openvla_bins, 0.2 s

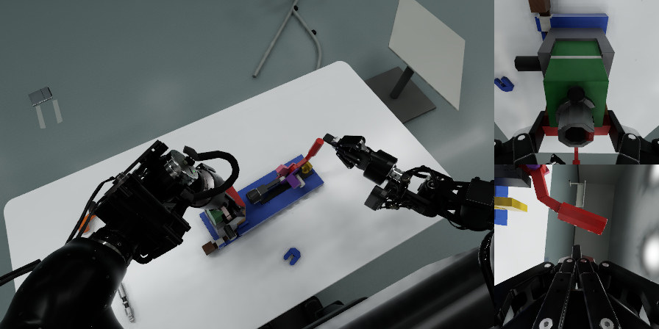R 204 -64 822, -78 -51 35, -11 -45 -89, 0. L -35 76 757, 35 20 91, -54 -76 37, 71. Camera 847, 0 -45 -89

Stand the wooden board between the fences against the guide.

128 128 128 128 128 128 0 127 130 129 128 128 128 88
